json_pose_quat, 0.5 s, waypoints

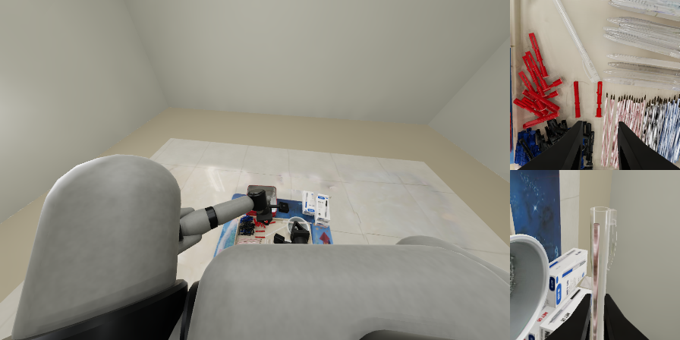R 359 -131 148, 95 -6 -31, 31 0 95, 8. L 371 7 149, -15 -20 -97, -99 1 15, 22. Base. Camera 66 61 808, 70 0 -71, 1 -100 0
{"right": {"position": [0.359, -0.131, 0.148], "rotation": [0.433, 0.582, 0.561, 0.400], "gripper": 0.008}, "left": {"position": [0.371, 0.007, 0.149], "rotation": [0.123, 0.705, -0.699, 0.017], "gripper": 0.022}, "base": [0.000, 0.000, 0.000]}

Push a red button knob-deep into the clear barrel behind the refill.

{"right": {"rotation": [0.435, 0.584, 0.558, 0.398], "gripper": 0.004}, "left": {"position": [0.376, 0.061, 0.126], "rotation": [0.028, 0.718, -0.695, -0.014], "gripper": 0.020}}
